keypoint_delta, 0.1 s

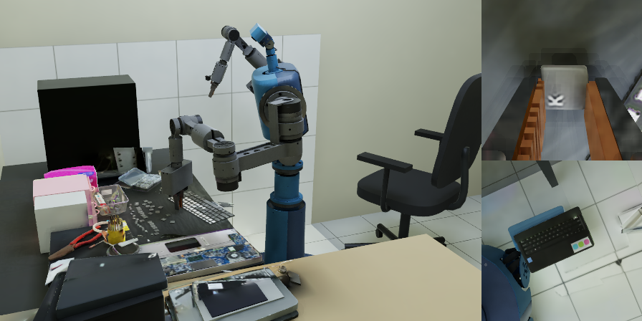R -140 560 2464, -36 93 -7, 5 9 99, 68. L -221 792 1706, 0 100 0, 46 0 89, 13. Base. Camera 819, 0 34 94, 100 0 0

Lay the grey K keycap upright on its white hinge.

R500500500500501500500501500 L510496511501500494500500506
